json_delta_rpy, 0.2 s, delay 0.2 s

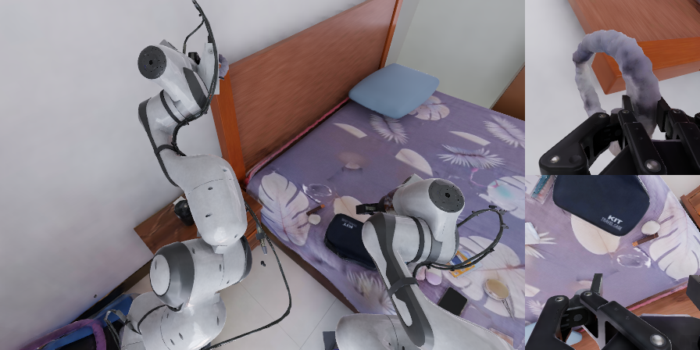R 346 -361 401, 47 1 -88, 3 100 2, 89. L 724 194 678, 83 -10 -55, -55 6 -83, 29. Camera -106 -4 1115, 66 0 -75, -2 -100 -2

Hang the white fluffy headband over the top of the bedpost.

{"left": {"position": {"x": 23.7, "y": -4.9, "z": -0.5}, "rotation": {"roll": -0.1, "pitch": 0.4, "yaw": 0.2}, "grip": 0.00}}
